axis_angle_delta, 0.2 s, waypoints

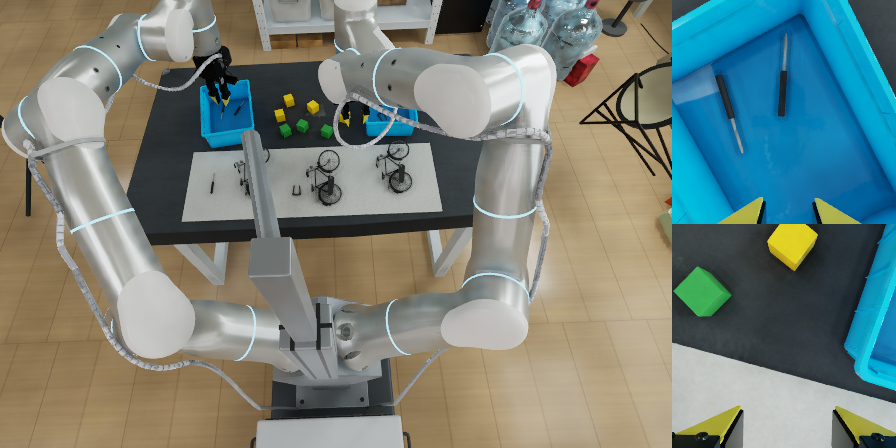R 633 -108 120, -1 4 -100, 25 -97 -5, 41. L 741 318 118, -1 1 -100, -34 -94 0, 19. Camera -174 -47 1000, 45 1 -89, -3 -100 -2

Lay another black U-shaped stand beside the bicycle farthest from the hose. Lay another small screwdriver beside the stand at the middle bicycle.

right position: 10.8 -10.4 -0.4; rotation: -0.40 -0.06 0.91 5.9; gripper: 4.2
left position: 5.5 -1.4 -0.3; rotation: -0.13 -0.37 -0.92 2.7; gripper: 2.0
